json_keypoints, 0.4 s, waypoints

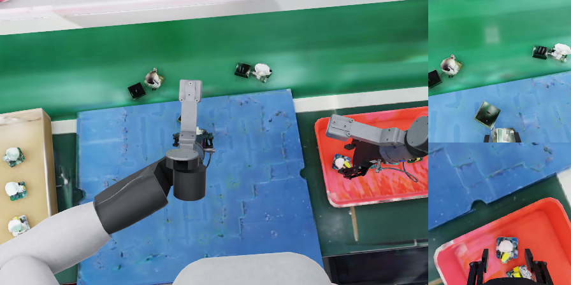R 352 -287 54, 14 31 -94, 91 -42 -1, 54. L 446 54 60, 55 -9 -83, -15 -99 1, 37. Camera 93 47 1085, 31 -3 -95, -10 -99 0
{"right": {"points": [334.9, -324.3, 166.9, 318.4, -271.2, 54.4, 385.0, -302.3, 54.0]}, "left": {"points": [379.9, 65.0, 159.4, 442.1, 26.5, 60.1, 450.4, 82.5, 59.7]}}

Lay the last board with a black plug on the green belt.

{"right": {"points": [335.1, -324.4, 188.2, 311.8, -267.4, 75.8, 393.1, -306.9, 75.2]}, "left": {"points": [416.5, 59.7, 178.5, 481.2, 38.9, 79.1, 484.4, 58.7, 79.1]}}
